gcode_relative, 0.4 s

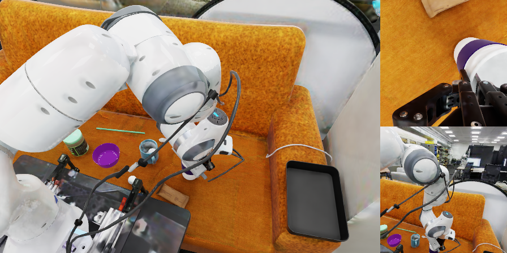R 429 -242 138, 4 15 -99, 53 84 14, 8. Camera -74 -383 1065, 57 20 -79, 33 -94 0

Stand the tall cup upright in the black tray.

G91 G1 X0.3 Y-26.8 Z51.0 A-0.5 B0.5 C-5.7 S0.1
